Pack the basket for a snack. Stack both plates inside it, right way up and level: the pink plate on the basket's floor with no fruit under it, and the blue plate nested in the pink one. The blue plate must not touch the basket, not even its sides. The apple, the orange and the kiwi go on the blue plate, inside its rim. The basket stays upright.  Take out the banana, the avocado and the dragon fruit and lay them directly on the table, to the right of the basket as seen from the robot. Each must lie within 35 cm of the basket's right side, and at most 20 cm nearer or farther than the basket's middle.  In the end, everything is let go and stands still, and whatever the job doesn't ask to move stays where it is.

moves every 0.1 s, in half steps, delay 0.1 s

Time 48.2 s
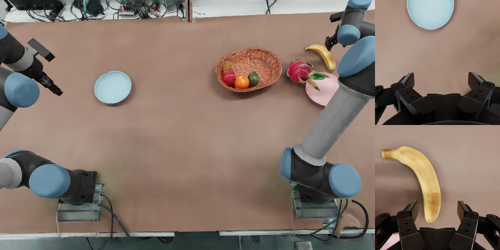C568 R684738446525597504596475512060 L367680360500600503576502435085

R406502501502512504500
R368502498502518506500
R330504493502524508500
R298504485502528508500
R272504475502532510500
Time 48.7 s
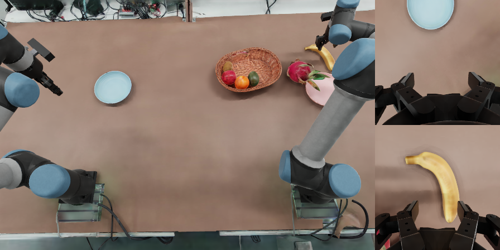C568 R666738447523597503597477504060 L367680360500600503576502435085

R253504462500536510500
R241504448500538508500
R299502453500530506500
R297502441498532506500
R293502429498532504500
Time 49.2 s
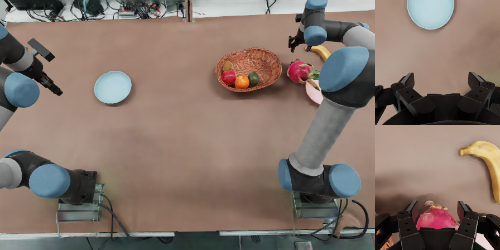C568 R634738442520598500597481488060 L367680360500600503576502435085

R279502413498536504500
R272502398496538502500
R276502389496540502500
R290500383496538500500
R310500381496536498500
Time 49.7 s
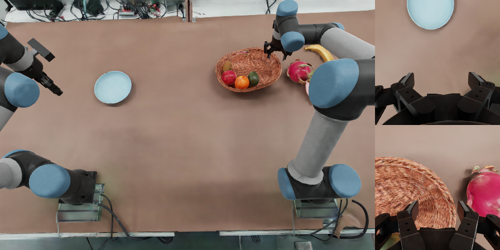C568 R599738428517598495593482468060 L367680360500600503576502435085

R334500387496532498500
R362502398496528496500
R391502414498522498500
R421502435498516498500
R451502455498510498500
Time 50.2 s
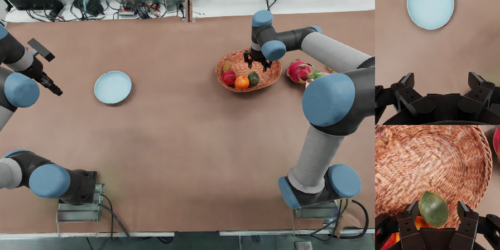C568 R578737415518598492587480455060 L367680360500600503576502435085

R470502472
R484504484
R492504490
R496504492
R498504494
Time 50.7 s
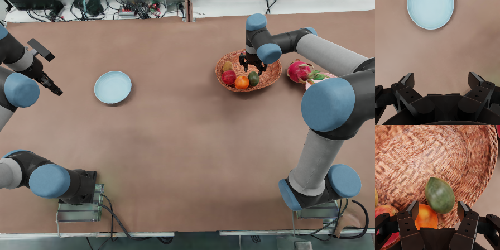C568 R573737410518598491586479453060 L367680360500600503576502435085

R500502496
hold
hold
hold
hold
R506510502500494500520
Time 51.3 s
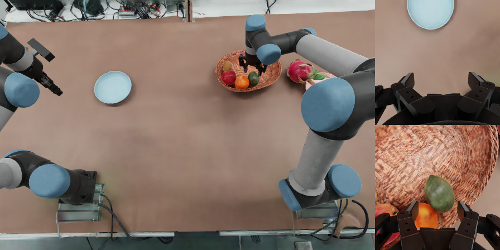C568 R573738410518598490586479453060 L367680360500600503576502435085

R512520502500490500520
R516530502500486500520
R518534502500486500520
R520536502500486500509
R516538500500490500500
